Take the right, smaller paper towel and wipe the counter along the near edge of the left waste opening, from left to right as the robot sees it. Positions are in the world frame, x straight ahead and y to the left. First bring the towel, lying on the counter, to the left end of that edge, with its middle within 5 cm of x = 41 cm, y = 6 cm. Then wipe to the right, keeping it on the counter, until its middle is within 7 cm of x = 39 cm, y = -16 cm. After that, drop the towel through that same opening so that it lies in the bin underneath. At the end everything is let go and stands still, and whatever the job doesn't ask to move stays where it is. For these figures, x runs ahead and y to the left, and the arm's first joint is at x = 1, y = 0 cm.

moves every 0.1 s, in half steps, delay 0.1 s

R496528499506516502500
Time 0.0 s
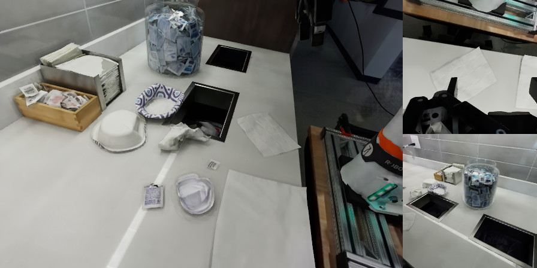C541 R565537370529593479485482403087e650451333

R490558499511530505500
R486584498515544506500
R486596496517550507500
R486598492518554509500
R486596492518554509500
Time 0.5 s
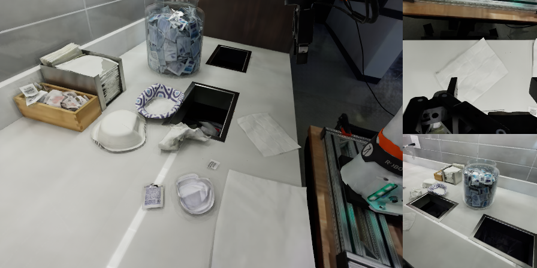C541 R563549371524595481467489406087e650451332

R488594493518554509500
R489594493518556511500
R491594494518556511500
R491594495518556509500
R493594496518556509500
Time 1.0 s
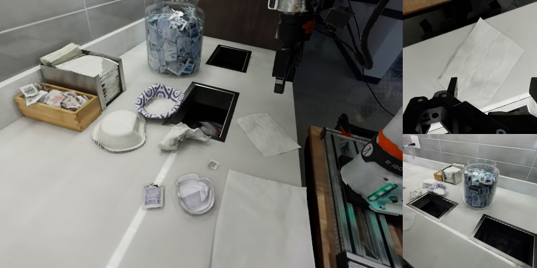C541 R560567370514598486439497421087e648451330

R492596498518556509500
R496568499513540506500
R498564499511538505500
R494558500511536505500
R494558500511536507500
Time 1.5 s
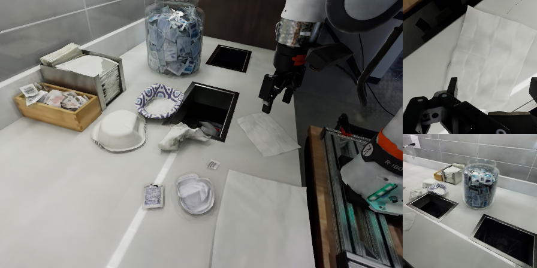C541 R560581370507600493420501440087e644450329

R496546499507526504500
R498540499505524503500
R497534503503522503500
R497532503503522503500
R498530501503520503500
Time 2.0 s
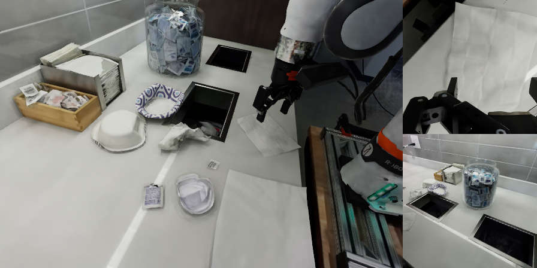C541 R559589370504600497412502452087e639449330

R498528501503518503500
R498526499504516501500
R498526501504516501500
R498526501504516501500
R498520501503512503500
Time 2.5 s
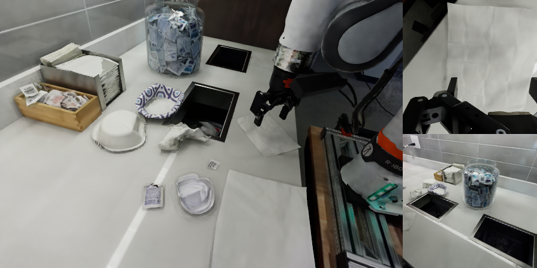C541 R559593370503600500409502459087e635448331

R498514501501508502500
R499508502502506501500
R499504502
R499504502
R499504502
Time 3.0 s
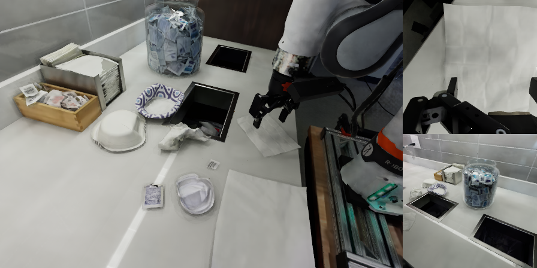C541 R559595370502600500408502462087e633448331

hold
hold
hold
hold
hold
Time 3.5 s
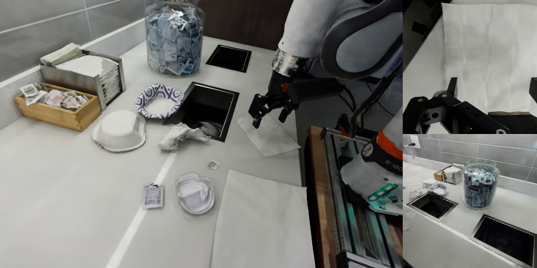C541 R559595370502600501407503463087e632448331

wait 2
R498504499
R498510499
R498514499
R499518498
R498520499
R498518499
